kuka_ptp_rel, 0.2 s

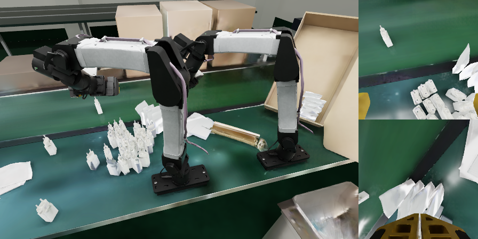R joints 51 110 103 -57 7 104, 308 140 197, 37 26 -89, -72 -52 -45, 0. L joints 60 90 88 -69 45 63, 265 442 263, 72 -14 -68, -18 -98 1, 94. Camera -361 305 613, 74 -19 -65, -24 -97 0

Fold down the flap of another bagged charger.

R: PTP_REL {A1 2.20, A2 4.38, A3 5.66, A4 -1.50, A5 1.06, A6 2.18}
